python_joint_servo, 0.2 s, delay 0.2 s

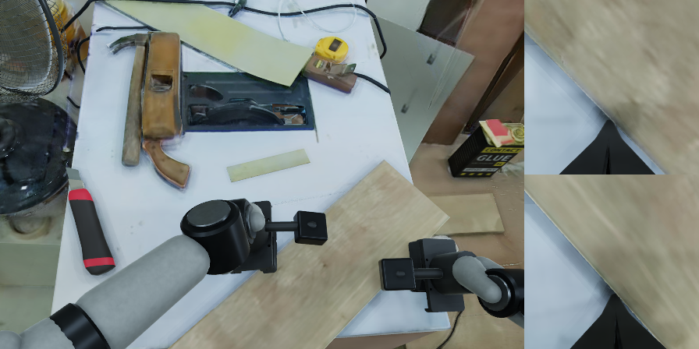R joints -34 64 -60 -98 0 7 -37, 416 -242 17, 21 34 -92, 98 -3 21, 0. L joints -38 16 -58 -80 -13 38 -62, 462 -25 22, -8 -30 -95, -100 8 6, 0. Camera 240 59 713, 47 -12 -87, -8 -99 9
right.servo_j([-0.586, 1.122, -1.043, -1.704, -0.008, 0.128, -0.638])
right.gripper.move(0.000)
left.servo_j([-0.670, 0.287, -1.014, -1.400, -0.234, 0.658, -1.076])
left.gripper.move(0.000)

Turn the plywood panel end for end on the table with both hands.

right.servo_j([-0.586, 1.088, -0.968, -1.575, -0.008, 0.041, -0.747])
left.servo_j([-0.616, 0.345, -1.093, -1.601, -0.195, 0.770, -0.974])
